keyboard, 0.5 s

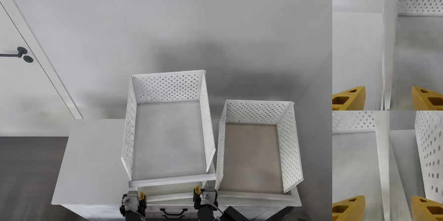R 143 1068 313, 3 26 96, 100 2 -4, 46. L -168 1058 286, 2 32 95, 100 -5 0, 45. Camera 1155, -2 82 58, 100 3 0

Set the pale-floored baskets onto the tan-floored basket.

R> d1 f14 w18 x19 L> d1 f15 w17 i1 x19
